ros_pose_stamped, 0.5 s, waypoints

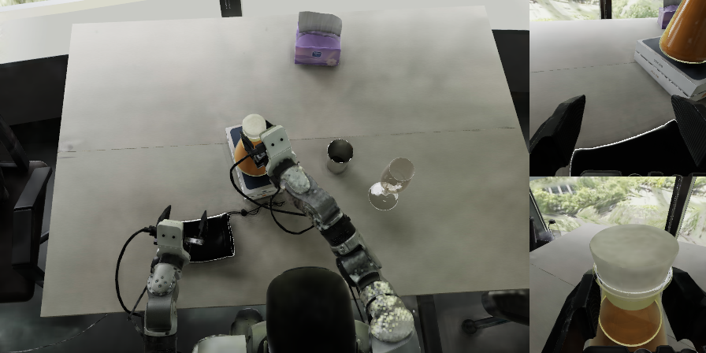R 444 67 189, 86 50 -12, 50 -87 -3, 46. L 301 218 102, 94 -23 -25, -23 -97 2, 74. Camera -3 59 1077, 36 -1 -93, -6 -100 -1
right_pose: {position: {x: 0.4441, y: 0.0667, z: 0.1886}, orientation: {x: -0.727, y: -0.185, z: -0.637, w: 0.180}}
right_gripper: {position: 0.0463}
left_pose: {position: {x: 0.3010, y: 0.2181, z: 0.1018}, orientation: {x: 0.786, y: -0.084, z: 0.608, w: 0.078}}
left_gripper: {position: 0.0737}

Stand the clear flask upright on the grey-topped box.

right_pose: {position: {x: 0.4436, y: 0.0750, z: 0.1945}, orientation: {x: -0.699, y: -0.194, z: -0.663, w: 0.184}}
right_gripper: {position: 0.0000}
left_pose: {position: {x: 0.3010, y: 0.2182, z: 0.1018}, orientation: {x: 0.785, y: -0.085, z: 0.608, w: 0.079}}
left_gripper: {position: 0.0748}
